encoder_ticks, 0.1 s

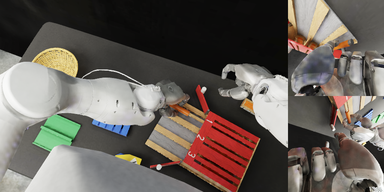R joints 114 -22 -66 69 -40 -18 10, 576 -147 143, 0 35 -94, -100 0 -1, 35, tips -46 -74 196, -43 -118 194, -21 -78 98, -2 -81 93, 17 -87 81. L joints 89 -10 -41 65 -71 -17 -15, 487 -38 35, -1 -26 -97, 98 -20 4, 16, tips -41 87 192, -41 111 191, -19 78 100, 0 81 94, 19 84 83. Camera 197 -11 842, 34 12 -93, 34 -94 0
3350,1798,1294,2834,1590,1848,2158,35,-46,-74,196,-43,-118,194,-21,-78,98,-2,-81,93,17,-87,81,3058,1938,1584,2784,1242,1850,1881,16,-41,87,192,-41,111,191,-19,78,100,0,81,94,19,84,83

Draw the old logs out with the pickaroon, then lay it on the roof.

3350,1798,1294,2834,1590,1848,2158,38,-46,-75,196,-43,-118,194,-21,-78,98,-2,-81,93,17,-87,81,3061,1920,1580,2787,1239,1848,1896,0,-42,87,192,-41,111,191,-19,78,100,0,81,94,19,84,83
